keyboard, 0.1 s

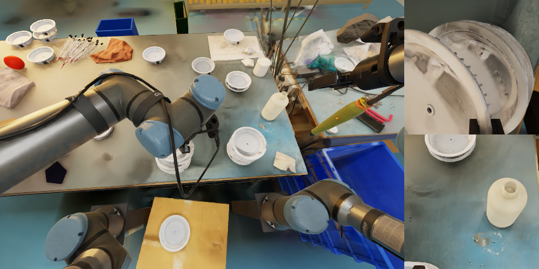R 401 340 334, -6 87 48, 99 2 10, 87. L -70 522 204, -28 96 -1, 22 5 -97, 12. Camera 766, 4 91 42, 100 -4 0

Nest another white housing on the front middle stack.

L> d3 f3 w10 i1 q1 x12
